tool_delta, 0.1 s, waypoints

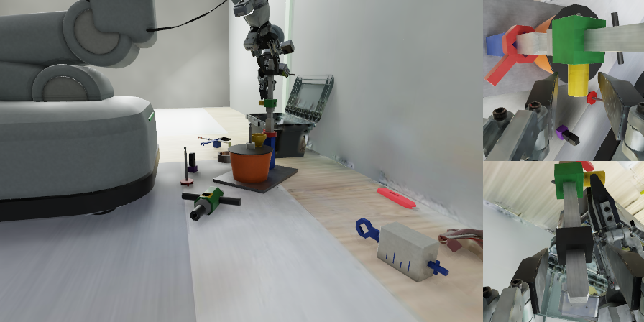R 97 -22 1026, 28 87 42, -83 0 55, 49. L 79 77 1048, -14 77 -63, -44 -61 -66, 32. Camera 331, 0 27 96, 100 0 0

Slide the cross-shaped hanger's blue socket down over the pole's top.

R499499498500500499502 L500501499500501500501
